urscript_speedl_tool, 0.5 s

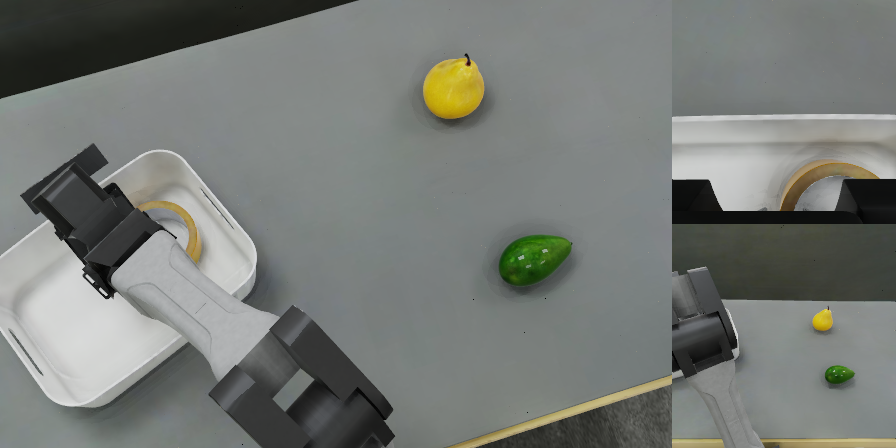R -245 1008 305, -32 86 39, 77 0 64, 30. Camera 1040, 0 94 33, 100 0 0

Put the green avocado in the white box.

speedl(in_tool([0.051, 0.020, -0.128, -0.06, -0.03, 0.09]), a=5)
rq_move(152)
